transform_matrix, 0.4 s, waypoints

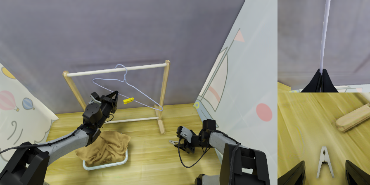R 239 -262 47, 33 66 -67, 89 -45 0, 55. L 438 55 261, 89 -45 0, -2 -4 100, 3. Camera -46 -44 839, 64 -3 -77, -8 -100 -3
right matrix: 0.302 0.895 0.328 0.239 0.600 -0.446 0.664 -0.262 0.741 -0.004 -0.672 0.047; gripper: 0.055
left matrix: 0.449 -0.024 0.893 0.438 0.892 -0.043 -0.449 0.055 0.049 0.999 0.002 0.261; gripper: 0.003

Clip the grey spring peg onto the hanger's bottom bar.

right matrix: 0.295 0.906 0.303 0.237 0.608 -0.423 0.672 -0.265 0.737 -0.014 -0.676 0.014; gripper: 0.056
left matrix: 0.448 -0.024 0.894 0.438 0.893 -0.043 -0.449 0.055 0.049 0.999 0.002 0.261; gripper: 0.000
